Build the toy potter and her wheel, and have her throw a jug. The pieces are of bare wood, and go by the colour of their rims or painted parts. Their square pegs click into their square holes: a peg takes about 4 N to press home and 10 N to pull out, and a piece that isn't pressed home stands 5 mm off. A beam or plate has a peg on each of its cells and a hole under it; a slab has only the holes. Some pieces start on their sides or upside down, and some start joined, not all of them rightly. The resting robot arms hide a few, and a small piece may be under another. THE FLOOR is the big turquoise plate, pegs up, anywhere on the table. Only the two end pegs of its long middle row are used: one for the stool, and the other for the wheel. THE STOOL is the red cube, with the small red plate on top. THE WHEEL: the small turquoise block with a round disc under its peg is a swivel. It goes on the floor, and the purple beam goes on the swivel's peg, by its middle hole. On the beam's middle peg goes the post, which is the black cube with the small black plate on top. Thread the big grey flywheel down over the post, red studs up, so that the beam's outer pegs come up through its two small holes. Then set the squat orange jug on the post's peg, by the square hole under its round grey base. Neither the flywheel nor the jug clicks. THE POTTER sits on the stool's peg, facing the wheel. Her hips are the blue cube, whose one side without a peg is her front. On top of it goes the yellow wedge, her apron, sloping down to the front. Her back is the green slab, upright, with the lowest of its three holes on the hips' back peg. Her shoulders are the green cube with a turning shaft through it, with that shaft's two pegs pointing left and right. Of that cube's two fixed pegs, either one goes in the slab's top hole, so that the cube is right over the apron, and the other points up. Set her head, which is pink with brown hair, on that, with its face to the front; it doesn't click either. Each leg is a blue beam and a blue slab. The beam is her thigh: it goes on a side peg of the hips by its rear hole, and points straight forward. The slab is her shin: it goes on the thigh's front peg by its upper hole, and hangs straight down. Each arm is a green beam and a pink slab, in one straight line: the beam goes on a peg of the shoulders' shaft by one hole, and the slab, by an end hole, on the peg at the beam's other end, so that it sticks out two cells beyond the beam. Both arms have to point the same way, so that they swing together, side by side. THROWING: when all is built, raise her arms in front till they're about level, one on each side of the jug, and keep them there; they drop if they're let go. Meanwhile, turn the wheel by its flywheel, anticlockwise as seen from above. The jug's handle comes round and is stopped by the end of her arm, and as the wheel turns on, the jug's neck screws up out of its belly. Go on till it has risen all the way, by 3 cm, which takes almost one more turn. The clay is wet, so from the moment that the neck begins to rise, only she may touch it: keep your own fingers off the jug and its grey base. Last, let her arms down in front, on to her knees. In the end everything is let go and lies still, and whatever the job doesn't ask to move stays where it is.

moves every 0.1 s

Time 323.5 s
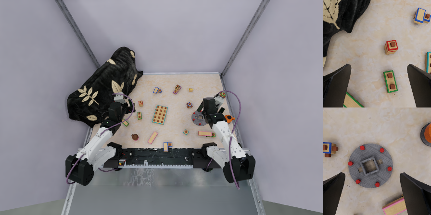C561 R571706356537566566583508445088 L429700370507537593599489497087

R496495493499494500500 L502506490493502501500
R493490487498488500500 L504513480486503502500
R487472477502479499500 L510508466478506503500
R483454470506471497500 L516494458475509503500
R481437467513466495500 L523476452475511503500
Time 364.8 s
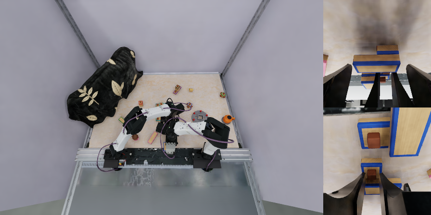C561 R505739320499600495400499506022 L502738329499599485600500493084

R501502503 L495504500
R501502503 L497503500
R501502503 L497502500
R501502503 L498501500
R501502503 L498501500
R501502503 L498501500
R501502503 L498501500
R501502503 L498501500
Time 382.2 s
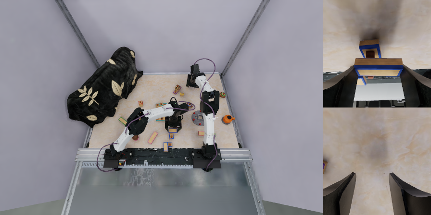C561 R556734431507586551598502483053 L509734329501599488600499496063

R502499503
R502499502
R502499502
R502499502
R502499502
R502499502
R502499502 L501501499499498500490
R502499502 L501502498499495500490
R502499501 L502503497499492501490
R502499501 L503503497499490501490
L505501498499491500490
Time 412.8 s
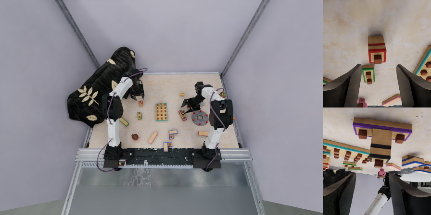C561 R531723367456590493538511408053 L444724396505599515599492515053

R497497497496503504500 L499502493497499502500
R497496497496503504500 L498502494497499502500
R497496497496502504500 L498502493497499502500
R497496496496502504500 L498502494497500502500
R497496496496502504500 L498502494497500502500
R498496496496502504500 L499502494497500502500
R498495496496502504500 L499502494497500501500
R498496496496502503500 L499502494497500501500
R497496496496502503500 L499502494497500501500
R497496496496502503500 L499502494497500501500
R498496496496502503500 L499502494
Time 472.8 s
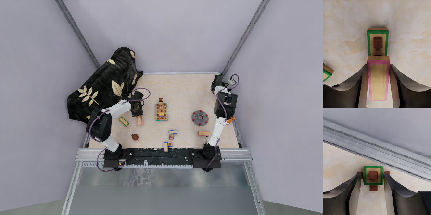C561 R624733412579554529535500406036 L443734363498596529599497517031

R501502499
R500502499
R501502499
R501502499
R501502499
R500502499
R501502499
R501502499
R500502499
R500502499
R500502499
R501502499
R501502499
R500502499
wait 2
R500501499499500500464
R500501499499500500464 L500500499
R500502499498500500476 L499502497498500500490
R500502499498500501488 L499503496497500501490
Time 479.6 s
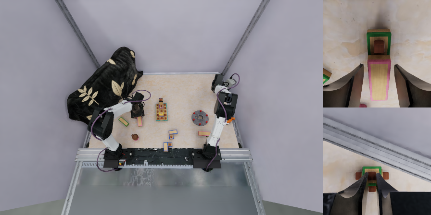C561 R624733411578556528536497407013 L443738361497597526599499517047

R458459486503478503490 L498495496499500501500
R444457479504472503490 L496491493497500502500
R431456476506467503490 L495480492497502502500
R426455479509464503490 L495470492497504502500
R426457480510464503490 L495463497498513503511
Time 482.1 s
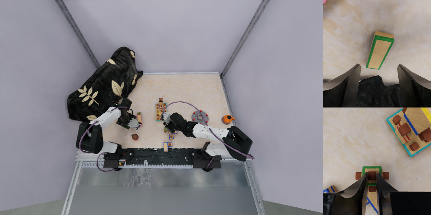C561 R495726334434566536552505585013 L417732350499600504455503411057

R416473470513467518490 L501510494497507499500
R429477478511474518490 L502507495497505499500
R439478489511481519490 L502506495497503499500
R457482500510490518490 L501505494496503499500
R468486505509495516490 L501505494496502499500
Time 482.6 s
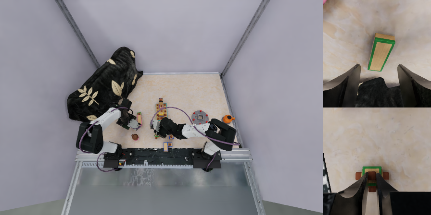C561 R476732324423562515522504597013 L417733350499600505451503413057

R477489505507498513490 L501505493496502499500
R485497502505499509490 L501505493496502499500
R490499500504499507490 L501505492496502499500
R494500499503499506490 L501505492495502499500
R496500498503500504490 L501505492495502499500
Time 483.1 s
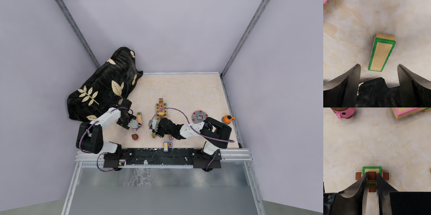C561 R472733326418556516520502598013 L417733350499600505451504413057

R498501497502500503490 L501504492495502499500
R499501497 L501504492495502499500
R500501497 L501504492495502499500
R500501497 L500504492495502499500
R500501497 L500504492496502499500
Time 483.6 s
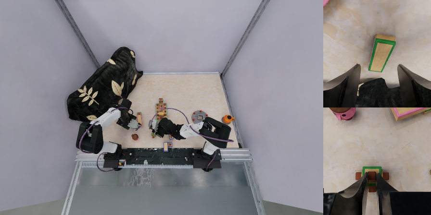C561 R472733326418555516520502598013 L418733350500600505451504413057

R500501497 L500504492496502500500
R500501497 L500504492496501500500
R501501497 L500504492496501500500
R501501497 L500504492496501500500
R501501497 L500503493496501500500
R501501497 L500504492496501500500
R501501497 L500504493496501500500
R501501497 L500504492496501500500
R501501497 L500504492496501500500
R501501497 L500504493496501500500
R501501497 L500504493496501500500
R501501497 L500504492496501500500
R501501497 L500504493496501500500
R501501497 L500504492496501500500
R501501497 L500504493496501500500
R501501497 L500503493496501500500
R501501497 L500503493496501500500
R501501497 L500504493496501500500
R501501497 L500503493496501500500
R501501497 L500504492496501500500
R501501497 L500504493496501500500
R501501497501501501517 L500505492496501500500
R501501497501501501517 L501506491496502500500
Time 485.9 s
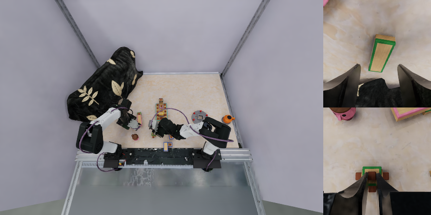C561 R472733326418555516520502598020 L418733350500600504451504413057

R501501497501501501516 L502509493497502500500
R501500497 L504512495498502499500
R503500496500501500500 L503515497
R506500495499501498500 L503518498
R508493495498502496500 L502520495
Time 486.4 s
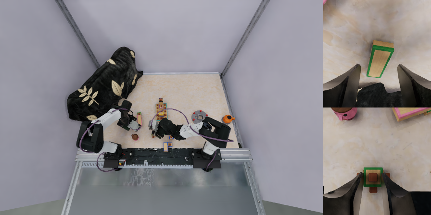C561 R472733326418554515519501598029 L417737349500600504451503413057

R510485495497502495500 L501521493496501500500
R517480497493508493537 L501517494497501500500
R520474502490514493537 L502513496497501500500
R528474511485527494527 L502509497
R533473519482537494500 L502506497
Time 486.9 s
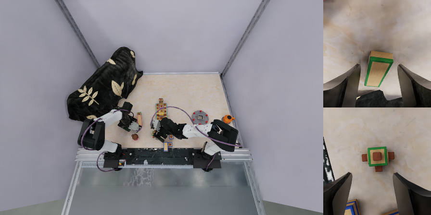C561 R481731323428567515530511595065 L417741349500600503450503413057

R539477525480546495500 L501505495
R544481528479551494500 L501505494
R545483527479553496500 L501505494497501500500
R546483527480554496500 L501504494497501500500
R545483527483555497500 L501504494497501500500
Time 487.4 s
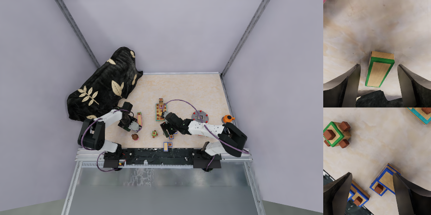C561 R499731329452583529578524558065 L417742349500600504450503413057

R545482528485555498500 L501504494497501500500
R545483528487556498500 L501504494497501500500
R546484528489556497500 L501504494497501500500
R547484529492557497500 L501504494497501500500
R547485529493557496500 L501503495
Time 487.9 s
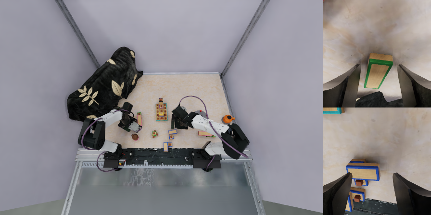C561 R517730336482593532598521494065 L417742348500600502450502413057

R550487529495557495500 L501502496
R551488529496557493500 L501501497
R553490529498557491500 L501500498
R554491528499557490500
R557491529501557488500
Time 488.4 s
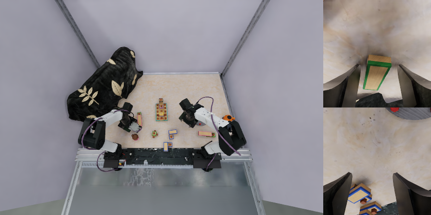C561 R536729343511597522574507433065 L417743348500600502450501413057

R559491528502557487500
R560490528503557484500
R561490527504556483500
R561490528505554481500
R562491528506552480500
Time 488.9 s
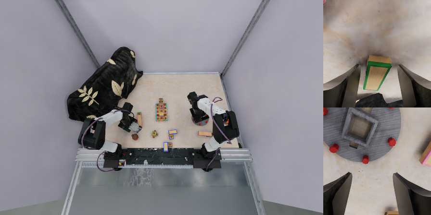C561 R555730352535594501516495401065 L418743348500600501450501413057

R553496526506542482500
R543501522506533484500
R529503514506521488500
R519503511506513490500
R513497509507507492500
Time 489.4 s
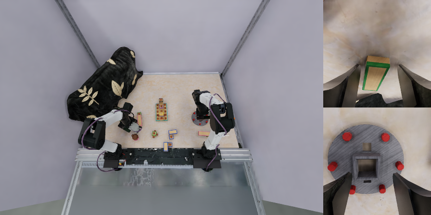C561 R566735357544589487482494402065 L418743347500600501450500413057

R511494510507504493500
R511493509506503494500
R510493508505502494500
R510493507505502494500
R509492508505501494500
R510492508505501494500
R510492508505501494500
R510492508505501495500
R510492508505501495500
R509492508505501495500
R509492507505501495500
R508492507505501495500
R509492507505501495500
R508492507505501495500
R509492507505501494500
R509492507505501495500
R509492507505501495500
R509492507505501495500
R509492507505501495500
R509492507505501495500
R509492507505501495500
R508492507505501495500
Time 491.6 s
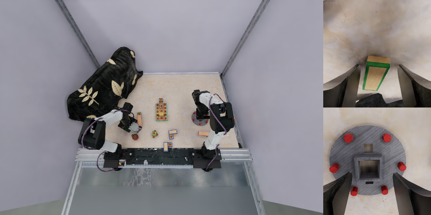C561 R566735357544589487481495402065 L418743347500600501450501414057

R508492507505501495500
R508492507505501495500
R507492507505501495500
R507492506505501496500
R507493506504501496500
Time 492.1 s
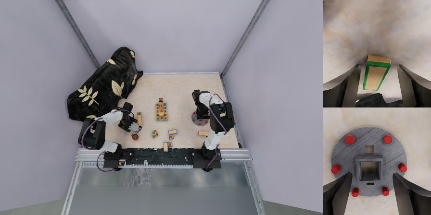C561 R567735358546588488480496402065 L418743347500600501450501414057

R507493506504501496500
R506493506504501496500
R506494505504501496500 L500500500500500500460
R507495505504501496500 L500500500500500500460
R507498504504501496500 L500500500500500500460
R508502503504500496500 L500500500500500500469
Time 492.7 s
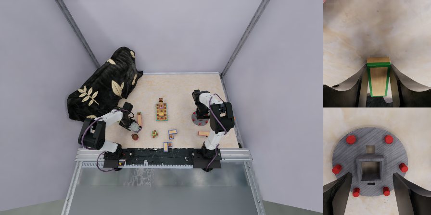C561 R567735358546588488480497402065 L418742347500600501450501414031

R508507502503500496500 L500500499500500500469
R508511501503500496500 L500500499500500500469
R507511503503500496500 L499499497
R506512503503500496500 L498498495498500500490
R506509504503500496500 L498491492497500501490
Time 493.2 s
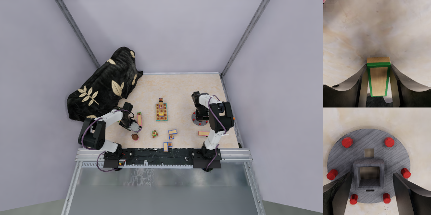C561 R567739357546588489480498402065 L418743347500600501450501414031

R506505504503500496500 L497484490496499501490
R507501504503500496500 L502473490497496501490
R507500504503500496500 L506466490499493500490
R507500503502500496500 L523463484501489500490
R506500502502500497500 L536465478501484500490
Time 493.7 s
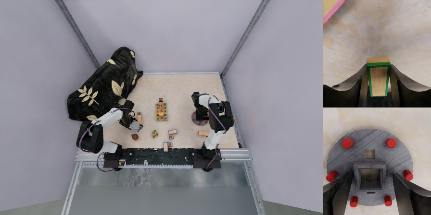C561 R567741358546588489480498402065 L423733345500600500451500413031

R507500502502501497500 L552469472501481499490
R506500502502500497500 L558471470501477499490
R506500502502500497500 L562476470501475498490
R506500502502500497500 L564481471501475497490
R506500502502500497500 L563491472499475497490
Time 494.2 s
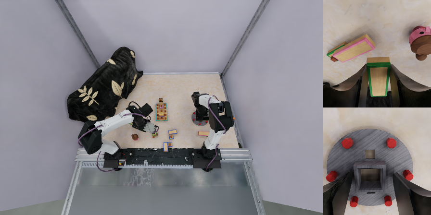C561 R567741358546588489480499402065 L449723336504600503462504408031

R506500502502500497500 L564496473499476497490
R506500502502500497500 L561500476500478497490
R506500502502500497500 L559503479500480496490
R505500502502500497500 L544510486501484496490
R505500502502500497500 L531515494501488496490
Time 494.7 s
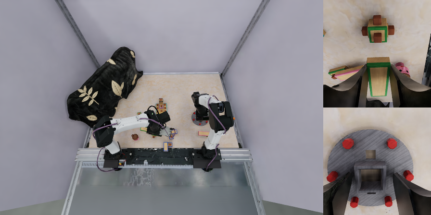C561 R568741358547588490481499402065 L471724326504600502476503403031

R505500501501500497500 L515515499501491497490
R505500501 L506513501501494498490
R504499501 L503509501501496498490
R504499501 L501507500501497499490
R504499500 L499507499
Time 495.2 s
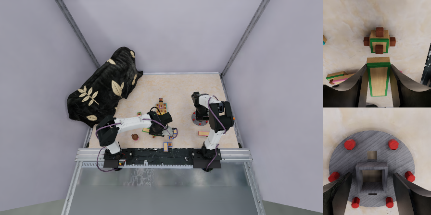C561 R568741358547588491481500402065 L474727326506600502480504402031

R503499500 L498507499
R503499499 L498507499
R503499499 L497507499
R503499499 L497506499
R503499499 L497506499
R503499499 L497506499
R503499499 L497506499
R503499499 L497506499
R502499499 L497506499
L498505499
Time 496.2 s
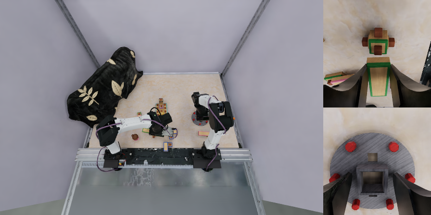C561 R569741358549587491481500402065 L473728326505600502481503402031

L499503500
hold
hold
hold
hold
hold
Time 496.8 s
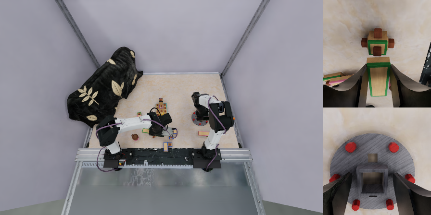C561 R569741358549587491481500402065 L473728326506600502482503402031

R499500500500501500460 L502502500499501498490
R499500500500501500460 L505503500497502496490
R499500500501501500460 L505503500497502495490
R499500501500500501460 L504504500496502495490
R499500500500500501460 L501506501495502495490
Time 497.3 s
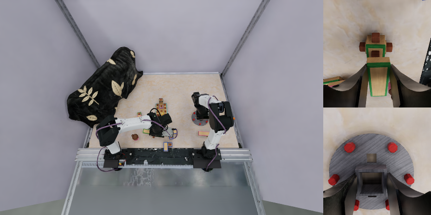C561 R569741358549587491480500402044 L474730325508600500481501402031

R499500500500500501460 L500504502496502495490
L501503503496502495490
L503501503497502495490
L504499502498502495490
L503498502499502496490
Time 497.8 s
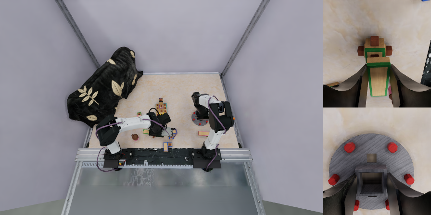C561 R569741358549587491480500402044 L474732325510599496481499402031

L502497502499502497490
L502496502499501497490
L502496503499501497490
L502496503
L502496503
L502496503
L502496503
L502496503
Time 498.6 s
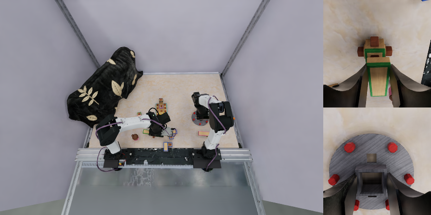C561 R569741358549587490480500402044 L474732325511599495480498402031

L502496502
L502496501
L502496501
L502496501
L502497501
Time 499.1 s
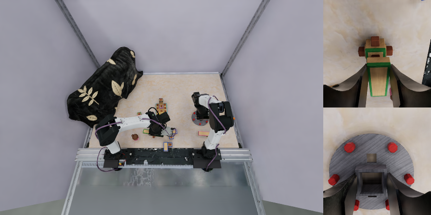C561 R569741358549587490480500402044 L474732325512599495479497402031

L501498501
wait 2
L501499501
L501499503502500500490
L502499504
L502499505503499500490
L501499505
L501499504
L501499504
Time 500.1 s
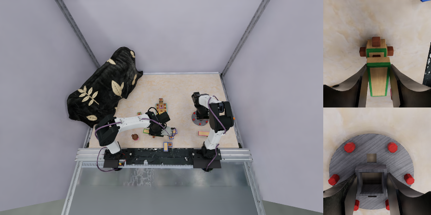C561 R569741358549587490480500402044 L475731325513599495479498402031

L500499504
L500499504
L500499504
L500499504
L500499504
L500499503
L500499503
L501499502
hold
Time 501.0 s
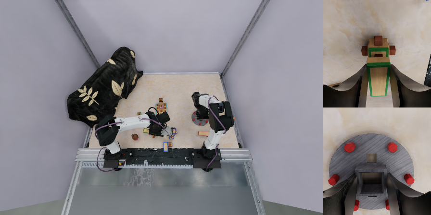C561 R569741358549587490480500402044 L474731326513599497480500402031

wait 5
L501499500
L500499499499500500490
L499501497
L498503496497500502490
L497507495497500503490
L496511495496500505490
L495515494495500506490
L493519494494500507490
L493519494494500507490
L493519493495501507490
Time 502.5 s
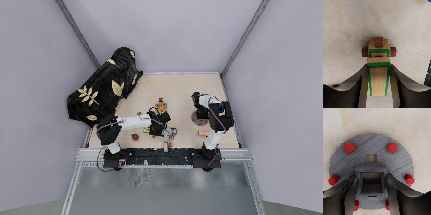C561 R569741358549587490480500402044 L474732326511599497480499402031

L492520492494501507490
L491521492494501506490
L490524491494500506490
L489526490494500506490
L488528489494500505490
L487530488494500505490
L486532488493500505490
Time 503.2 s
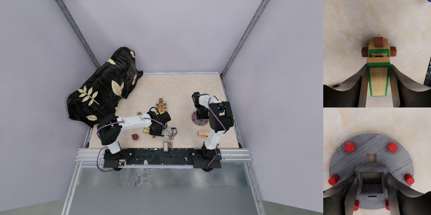C561 R569741358549587490480500402044 L474732326510599496480498402031

L486532488493500505490
L487531488493500506490
L487531488493500506490
L487531487493500506490
L487531488493500506490
L486531487493500506490
L487531487493500506490
L487531488493500506490
L488528489494500506490
L489524490495500505490
L493516493496500503490
L496508496498500502490
L495506494498500502490
L493505493497500503490
L489508489495500505490
L485511486493500507490
L484511484492500507490
L482511482491500508490
L480511479490499509490
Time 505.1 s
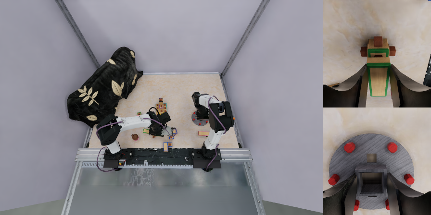C561 R569741358549587490480500402044 L474732326510599496480498402031

L479512477489499510490
L478512476489499510490
L476512473488500511490
L478514475489500510490
L480516477489500509490
L483519481491500508490
L485521484492500507490
L487523486493500506490
L488525488494501505490
L489526489495501505490
L489526489495501505490
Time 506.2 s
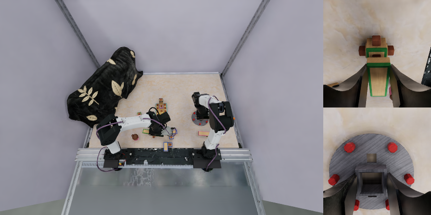C561 R569741358549587490480500402044 L474732326510599495482497402031

L488529490495501505490
L488532491495500506490
L488532492495500506490
L488532491495501506490
L488533491495501506490
L489533491495501506490
L489532491495501506490
L489533491495501506490
L489532491495501506490
L489532491495501506490
L489533490495501506490
L489532490495501506490
L489532491495501506490
L490529492496501505490
L491525493496501504490
L494516494498501503490
L497508496499500501490
L498506497
L498504498
L499506499
L500508499
L505507502500501498490
L510505505502501496490
L519503510504501493490
L527501515507501489490
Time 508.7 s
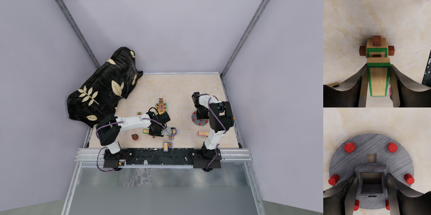C561 R569741358549587490480500402044 L474732326511599496482498402031

L530499518507501488490
L526498516506501490490
L521499513505502492490
L515501509504502494490
L502508501500502500490
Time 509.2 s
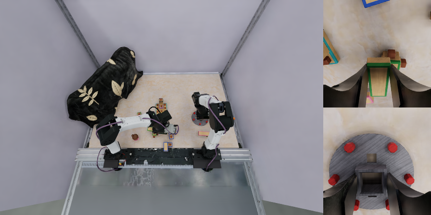C561 R569741358549587490480500402044 L482731330523597503483507402031

L492513495497502505490
L482519489495502509490
L477523484493502511490
L474525483492502512490
L471527482491502513490
